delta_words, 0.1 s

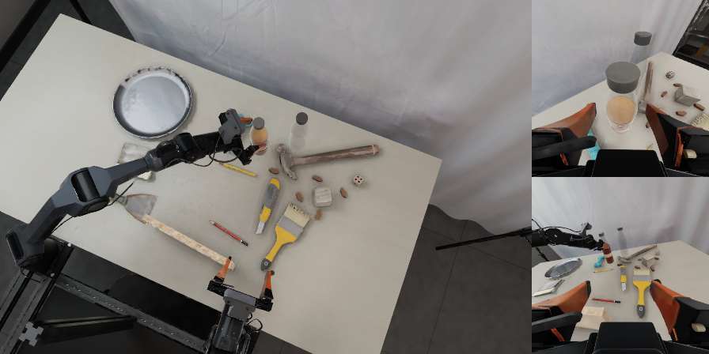R -44 1069 85, 26 26 93, 92 21 -32, 100. L -31 1109 470, 77 50 39, 45 0 -89, 82. Camera 1242, 0 96 29, 100 0 0

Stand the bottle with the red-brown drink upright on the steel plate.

R right 0 L right 19 down 12 away 3 cw 1 open 1
